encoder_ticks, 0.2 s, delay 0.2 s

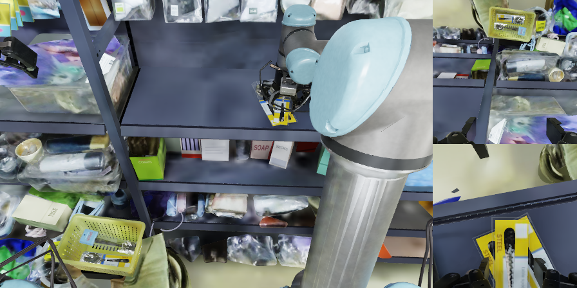R joints 89 -70 99 -124 -92 11, 609 -211 321, 8 -4 -100, 21 98 -2, 60. L joints 73 -127 113 -104 -82 -15, 372 383 617, 48 0 -87, 1 100 0, 87. Camera -112 -6 958, 67 0 -75, 0 -100 0
3057,1249,3179,641,999,2172,60,2875,602,3332,869,1119,1880,87

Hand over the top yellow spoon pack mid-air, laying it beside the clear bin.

3056,1253,3177,641,998,2173,56,2875,602,3332,869,1119,1880,87
